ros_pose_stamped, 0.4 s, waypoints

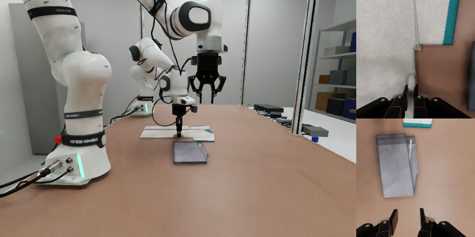R 409 -397 246, 0 0 -100, 100 2 0, 40. L 296 -103 19, 0 1 -100, 6 -100 -1, 12. Camera 331 -1159 340, -4 98 -21, 100 4 0
right_pose: {position: {x: 0.4093, y: -0.3969, z: 0.2457}, orientation: {x: -0.701, y: -0.713, z: 0.000, w: 0.001}}
right_gripper: {position: 0.0404}
left_pose: {position: {x: 0.2959, y: -0.1025, z: 0.0192}, orientation: {x: -1.000, y: -0.030, z: 0.001, w: 0.003}}
left_gripper: {position: 0.0117}

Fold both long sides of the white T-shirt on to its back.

right_pose: {position: {x: 0.4091, y: -0.3974, z: 0.2460}, orientation: {x: -0.700, y: -0.714, z: 0.003, w: 0.003}}
right_gripper: {position: 0.0398}
left_pose: {position: {x: 0.2957, y: -0.0900, z: 0.0611}, orientation: {x: -1.000, y: -0.023, z: -0.003, w: -0.001}}
left_gripper: {position: 0.0000}
